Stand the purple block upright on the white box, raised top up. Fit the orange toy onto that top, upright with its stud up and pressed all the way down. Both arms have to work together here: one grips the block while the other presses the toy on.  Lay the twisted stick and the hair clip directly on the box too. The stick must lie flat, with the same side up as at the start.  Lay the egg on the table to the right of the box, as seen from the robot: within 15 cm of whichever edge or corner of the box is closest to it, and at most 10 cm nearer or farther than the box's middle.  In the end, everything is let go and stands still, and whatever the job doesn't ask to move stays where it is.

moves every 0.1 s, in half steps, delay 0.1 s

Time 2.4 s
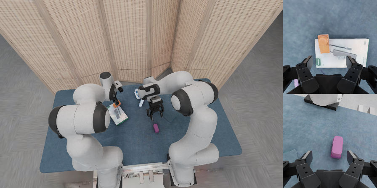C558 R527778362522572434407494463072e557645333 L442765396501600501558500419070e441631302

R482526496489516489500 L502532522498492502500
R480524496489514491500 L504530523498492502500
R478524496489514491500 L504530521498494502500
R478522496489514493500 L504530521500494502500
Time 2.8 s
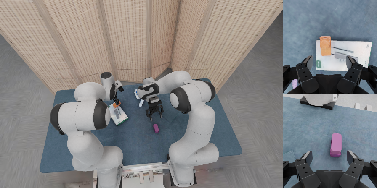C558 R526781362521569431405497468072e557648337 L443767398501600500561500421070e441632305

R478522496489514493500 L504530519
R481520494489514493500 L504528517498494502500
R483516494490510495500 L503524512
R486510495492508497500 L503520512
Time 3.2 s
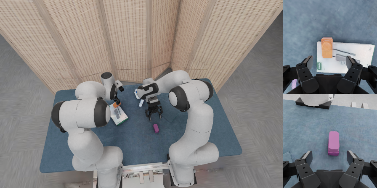C558 R525783362520567428404499473072e556651340 L443770399501600500563500423070e440633308

R486506497492506497500 L503516510
R488502497494504497500e487512509 L503516508
R488502497494504497500e485510508 L501514506
R488502495494504497500 L501514506
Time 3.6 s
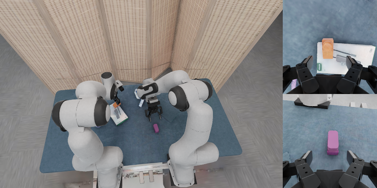C558 R524784362519566427403500475072e556652341 L443770400501600500564500423070e440634309

R490504495494502497500 L503514506
R494504497 L502510504
R498504500 L500506504
hold
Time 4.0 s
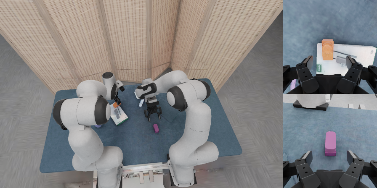C558 R523784361519564426403500475072e554653342 L443772400500600499564500423070e440634311

hold
L498496500
hold
hold
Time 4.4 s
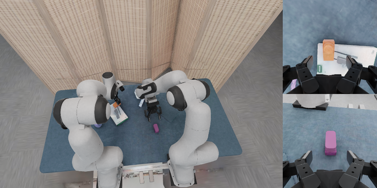C558 R523785361519564425403500476072e554653343 L443772401500600499564500423070e440635311

hold
L500498496
L498498496
L498498496
L498498496
R501512490502502500500 L498520500
R502524484 L498538502502502500500
R502530480502504500500 L498548502
R503536476502504502474 L500556502
R503540476502502502474 L500554502
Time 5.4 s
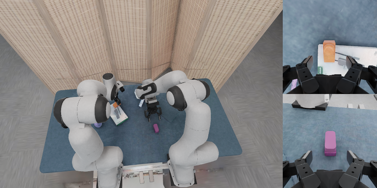C558 R523786360518564425403500477071e554653343 L443775401500600501563501423070e440636313

R504538480502502502475e487508505 L498548502
R504536482502502500490e485506504 L498540504
R503532486 L495534506
R503528488 L495528506
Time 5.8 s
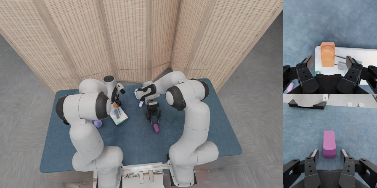C558 R523789358518563425402501478046e553654343 L444781401500600500563500422070e439638317

R503528488 L493526505
R505530486 L493528505
R505532486 L493528507
R505528488 L493522507
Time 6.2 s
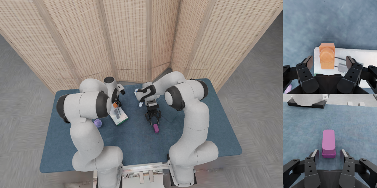C558 R523790357518563425403501478046e552655344 L444783401500600501563500422070e439639319

R505524490 L493518507
R505520494 L493514507
R505518494 L495510508
R505518494 L495510508
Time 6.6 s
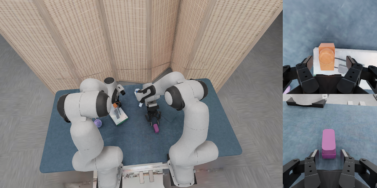C558 R523792356518563424402501478046e552655344 L444785400500600500563500422070e439639320

R505518494 L495510508
R505514494 L495510508
R502510496 L497508506
R500504498 L502506504
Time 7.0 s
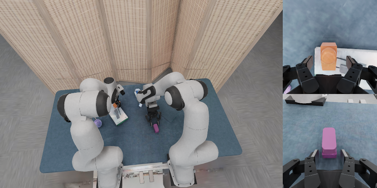C558 R524793355517564425402501478046e552655344 L443785401500600500564500423070e439640321

L504502502
L504498500
L504496500
L500496498
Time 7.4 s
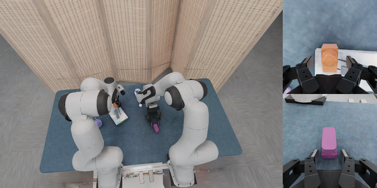C558 R524794355517564425403501478046e552655344 L443786402500600500563500423070e439640322

hold
L498498498
L498498498
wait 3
R500498502500500500460 L500498498500502500460
R500498502500500500460 L500496498500502500460
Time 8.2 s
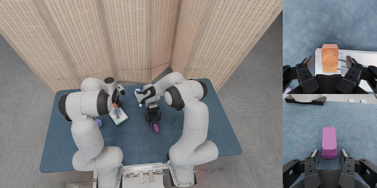C558 R524794355517564425403500478046e552655344 L443786402500600500564500423070e439640322

R500498502500500500460 L500498498500502500460
R502498502500500500470 L500498498500502500460
R502496502500498500472 L500498498500502500461
R502496500500498500472 L500496498500502500471
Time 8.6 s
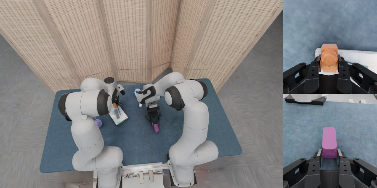C558 R524794355517564425403500478029e552655344 L443786402500600500564500423029e439640322

R502478502500496500472 L500498498500502500472
R502458502500494500490 L500498498500502500472
R504446502500478500490e482470464 L500478498498498500490
R504438500500462500490e472468459 L500460496498496500490
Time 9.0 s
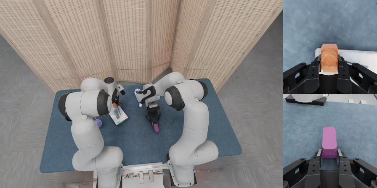C558 R524792355518564425403499476029e552655343 L443786402500600500563500423028e439640322

R502442502502448498490 L500448496498480500490
R502452504503442494490 L500440496496462500490
R499464508503438494490 L503442494496450500490
R497474512503438494490 L505448494494444499490
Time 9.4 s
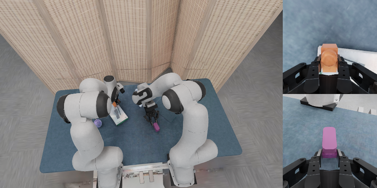C558 R522786355533565431410498455029e547651339 L442781402499600500570501429028e439638319

R492482515502440496490 L505458490494440497490
R488484517500440496490 L505464488494440497490
R486486519500440496490 L504470482494440497490
R484488520501440494490 L503474476494440497490
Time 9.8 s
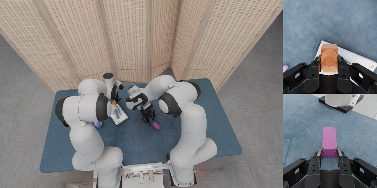C558 R520784355551565444427498431029e542651336 L442775401498600498587501450028e440636314

R482490522503440494490 L501476470494440497490
R479492524503440494490 L500478464494440497490
R477494524501440494490 L500480458494438497490
R475494524501442494490 L501480454494438495490
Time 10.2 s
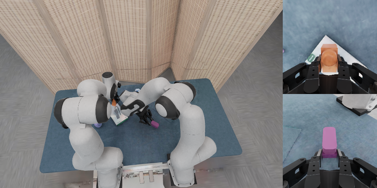C558 R516783357565566462451498413029e537651333 L441773399498600496597501477028e440635312

R475494524501442494490 L501478454494440495490
R475496524502442496490 L501478454496440498490
R475496524502440496490 L501476454496440498490
R478498522502440496490 L503478454496440498490
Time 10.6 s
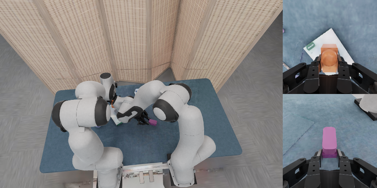C558 R511782359573566482477498403029e533650330 L439771395499600494600501506028e440633308

R478500518502440496490 L503478454494440495490
R478500518502440496490 L503478456494440497490
R476500518504440498490 L502480460492440497490
R474498517504440500490 L504480462490440499490
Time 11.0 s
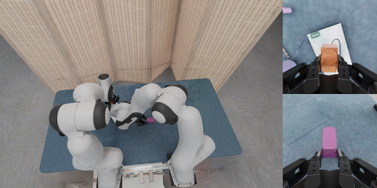C558 R507783361576565503506498400029e531650328 L438769390501600492594502534028e440632304

R474494517504440500490 L506482464488440499490
R476490518504440500490 L506484466486440499490
R476484518506440501490 L505484468486440497490
R476482518506438503490 L505484470486440497490
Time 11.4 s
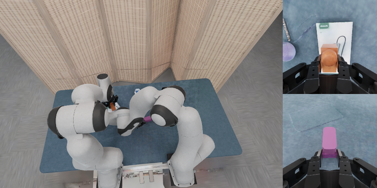C558 R502784362572565524534497406029e529650326 L438768386502599487581506559028e440631301

R476480518506438503490 L503482474486442499490
R474478517506438503490 L503480476486442499490
R474478515506438503490 L504480478488440499490
R474478515506438503490 L504480478488440499490
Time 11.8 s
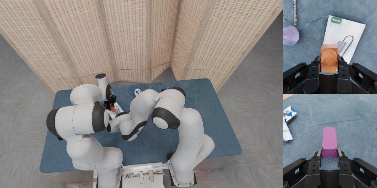C558 R497784364561566544560498420029e529647322 L437767382505598482562511578028e440631300

R474478513506438501490 L502480478486440499490
R474478513506440501490 L502480478486440499490
R473478511504440500490 L500478480486440497490
R473478511504440502490 L500478480488440497490
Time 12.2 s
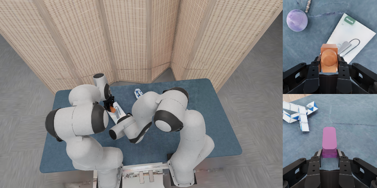C558 R492784366546566560580498441029e531644319 L437766378508597478537518591028e439631299

R473476511504438502490 L500478480488440497490
R476476514504440502490 L502478478486440499490
R480478514504440500490 L505480476486440499490
R482478516504442500490 L505480476486440499490
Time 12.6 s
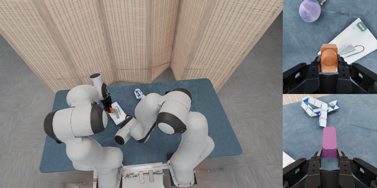C558 R487784367525566571594499467029e534642316 L436765376514596475510524597028e439630298

R482480516504442500490 L506482483490456497490
R480480514502442502490 L505484488494474495490
R479480512502442502490 L509488491498484496490
R479480512502442502490 L511488493498488496490
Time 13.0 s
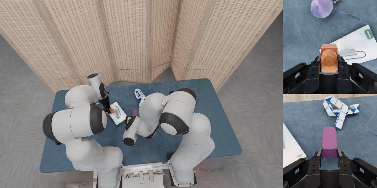C558 R482784369503566575600499496029e537640314 L435764374517595474493528596028e438630297

R479480510504444502490 L511490493499490494490
R479482510504444502490 L511490493501492494490
R477482508502446504490 L507490493500494496490
R477482506502446504490 L503492494
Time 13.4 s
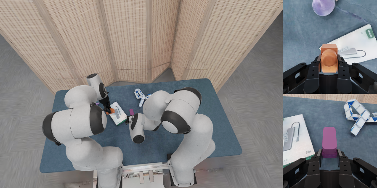C558 R478783370481566573596498527029e540639315 L436763374519595474490528595028e438630296

R477482506502446504490 L503496494
R473482509502446504490
R469482511499448506490
R465482512499448506490
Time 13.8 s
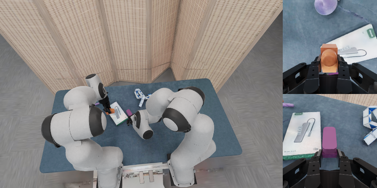C558 R475783371461566564584498554029e543639317 L436762373521595475489528595028e438630295

R460478514499448506490
R469488509497460506490e705580675 L502502504
R463494512497452506490e777646718 L500502504
R450490519497444512490e819706731 L500502504
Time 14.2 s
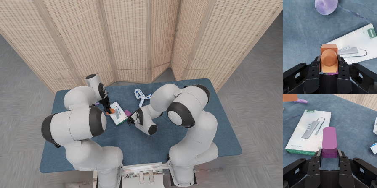C558 R475783370452568556573495568029e551641323 L436762373521594475489528595028e438630295

R437478524496436518490e817734715 L500502504
R420462534497432524490e787738681 L498502504
R411450541497428530490e728726641 L498502504
R412454537497430530490e656698607 L498502504
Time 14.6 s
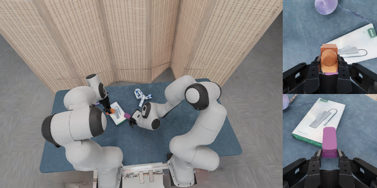C558 R473785368444573540553494585029e575655344 L436762373521594474489528595028e438630295

R420464532497436528490 L500502504
R430478519500442520490 L500502504
R437488507501442512490 L500502504
R445492506503442506490e431542541 L500502504
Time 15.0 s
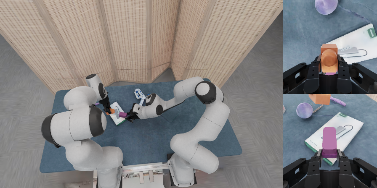C558 R466781370427567515522502598029e590675355 L436762373521594474489528595028e438630295

R451496511506442505490e414530535 L500502504
R462500516506458505490 L510506505
R472504517504476504490 L517508508
R482508514504486504490 L523510508
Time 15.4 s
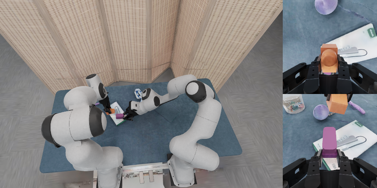C558 R460780370425566496496502600029e580679359 L437762373520595475489528595028e438630295

R493510511502490504490 L525512509
R497510510502492504490 L523514507
R497510512502494504490 L523516507
R493510511502494504490 L523518507
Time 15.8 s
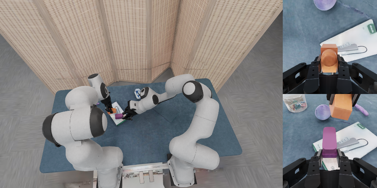C558 R459781370426567493492501600029e577679360 L440762374520595475489528595028e439630295

R491510511502494504490 L523520507
R489508509502494504490 L517518506
R491508509502496504490 L514514505
R491506509501496506490 L510512503
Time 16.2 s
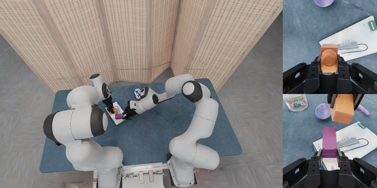C558 R459781370426567492490501600029e577680361 L442763374520595475489528595028e439630296

R493506511501496506490 L508510505
R495506512e499514506 L508510505
R493504509e499512506 L508510505
R495504508 L506510503
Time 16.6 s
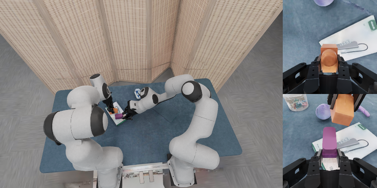C558 R458781371425566491488500599029e577681361 L442763374520595475489528595028e439630296

R500506502 L504508502
L500504502
R496490502 L498500504
R498490504 L496498504
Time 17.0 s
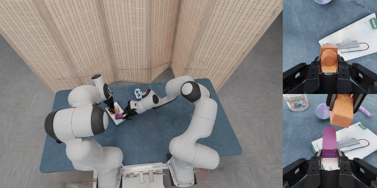C558 R458783371424564490488500599029e577684362 L443765374520595474489528595028e440630298

R502492502 L498496502
R506496501
R508500499
R510500499
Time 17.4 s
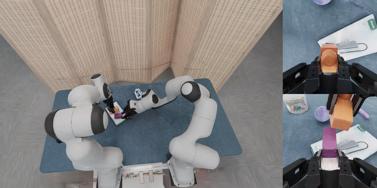C558 R457782372423564491488501599029e577684362 L443765375520595475489528595028e439630298

R508500497
R508498497
R506498497
R504498498
